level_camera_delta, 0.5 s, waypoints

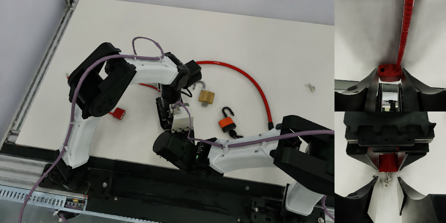R 35 829 369, -15 58 80, 98 0 19, 27. L 27 855 406, 3 98 -18, 98 1 19, 34. Camera 867, 1 87 49, 100 -1 0

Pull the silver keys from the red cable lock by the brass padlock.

R498518505497495499501 L501500500501501499466
